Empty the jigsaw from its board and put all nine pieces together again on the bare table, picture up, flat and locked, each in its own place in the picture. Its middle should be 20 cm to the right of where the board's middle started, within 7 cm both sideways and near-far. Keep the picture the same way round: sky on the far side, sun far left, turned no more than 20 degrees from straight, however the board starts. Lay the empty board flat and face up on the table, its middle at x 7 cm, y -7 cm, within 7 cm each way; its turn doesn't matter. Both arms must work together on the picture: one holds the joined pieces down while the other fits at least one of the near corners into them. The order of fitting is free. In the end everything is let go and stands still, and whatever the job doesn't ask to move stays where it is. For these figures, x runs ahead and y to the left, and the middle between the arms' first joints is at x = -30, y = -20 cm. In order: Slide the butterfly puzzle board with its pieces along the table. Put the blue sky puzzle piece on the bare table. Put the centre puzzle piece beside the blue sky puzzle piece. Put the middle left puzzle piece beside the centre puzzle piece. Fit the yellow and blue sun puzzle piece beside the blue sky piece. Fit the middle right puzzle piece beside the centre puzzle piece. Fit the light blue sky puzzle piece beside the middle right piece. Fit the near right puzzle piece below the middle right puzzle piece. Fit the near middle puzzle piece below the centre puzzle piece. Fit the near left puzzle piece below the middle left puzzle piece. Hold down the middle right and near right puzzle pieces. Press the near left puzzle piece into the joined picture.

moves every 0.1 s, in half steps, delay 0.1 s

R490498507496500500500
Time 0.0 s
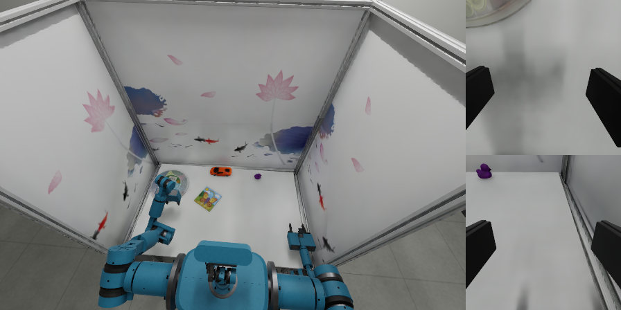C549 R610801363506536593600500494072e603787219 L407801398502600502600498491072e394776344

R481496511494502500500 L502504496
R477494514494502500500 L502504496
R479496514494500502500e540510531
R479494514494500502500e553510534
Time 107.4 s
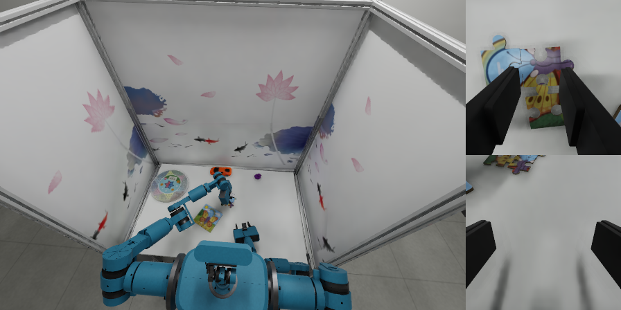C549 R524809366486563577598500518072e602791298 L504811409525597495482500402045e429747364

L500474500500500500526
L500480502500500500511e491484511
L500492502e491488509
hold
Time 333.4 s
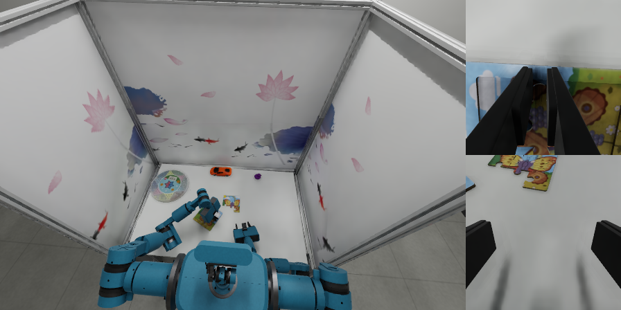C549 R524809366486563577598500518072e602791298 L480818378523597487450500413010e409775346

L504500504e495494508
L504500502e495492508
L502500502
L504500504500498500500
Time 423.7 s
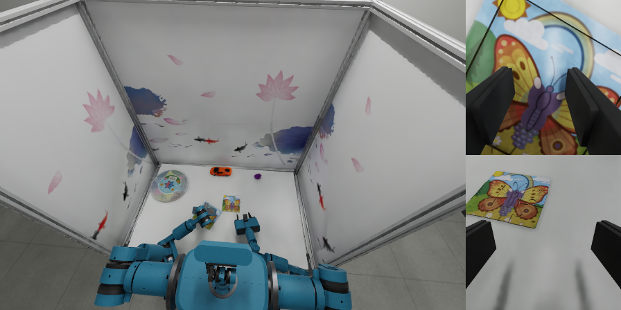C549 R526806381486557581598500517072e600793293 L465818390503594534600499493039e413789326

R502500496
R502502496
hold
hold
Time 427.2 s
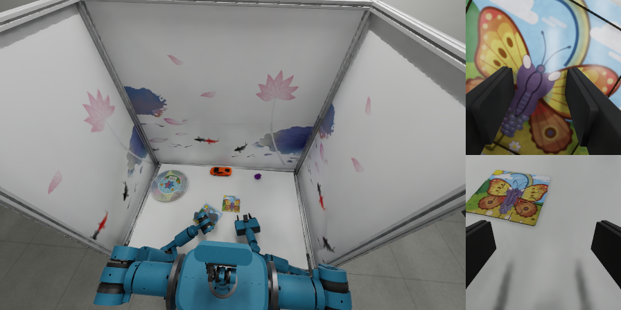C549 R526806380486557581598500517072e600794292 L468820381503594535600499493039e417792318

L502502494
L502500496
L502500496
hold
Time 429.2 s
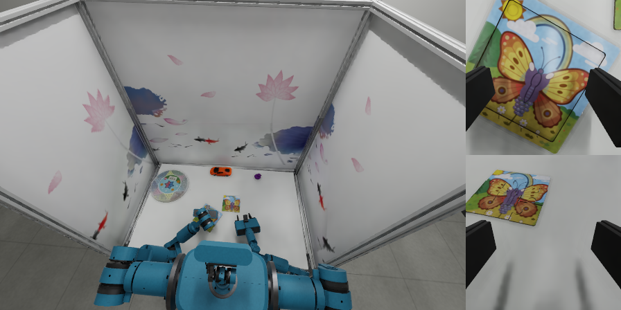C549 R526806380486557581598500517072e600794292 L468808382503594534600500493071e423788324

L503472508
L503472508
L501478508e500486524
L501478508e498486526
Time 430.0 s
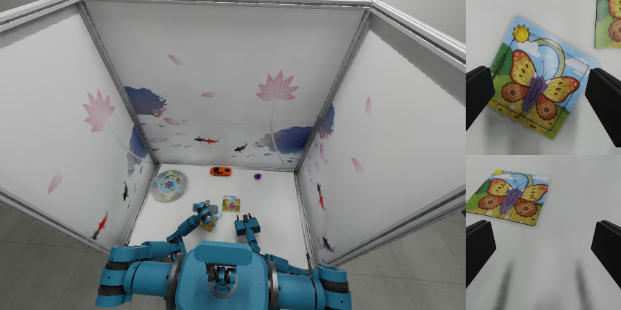C549 R526806380486557581598500517072e600794292 L468797386503594534600500493071e426782332

L502484506
L502496502e493494511
Le489498509
hold
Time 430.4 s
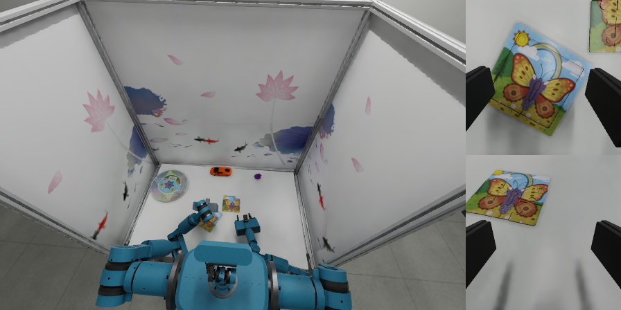C549 R526806380486557581598500517072e600794292 L469795386503594534600499493071e427781334

hold
hold
hold
hold
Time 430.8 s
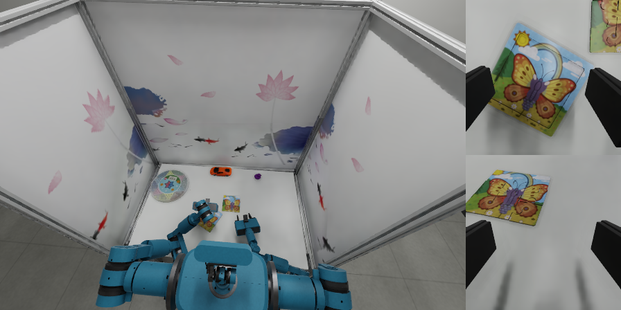C549 R526806380486557581598500517072e600794292 L469795386503594534600499493071e426781335

hold
hold
hold
hold
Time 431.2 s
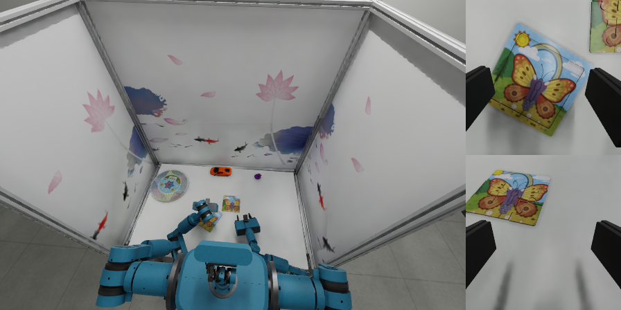C549 R526806380486557581598500517072e600794292 L469795386503594534600499493071e426781335

hold
hold
hold
hold
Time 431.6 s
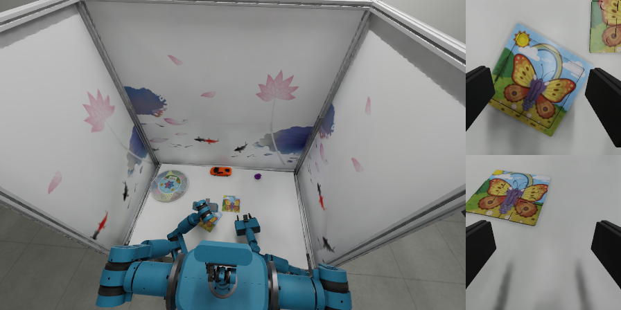C549 R526806380486557581598500517072e600794292 L469795386503594534600499493071e426781335

done
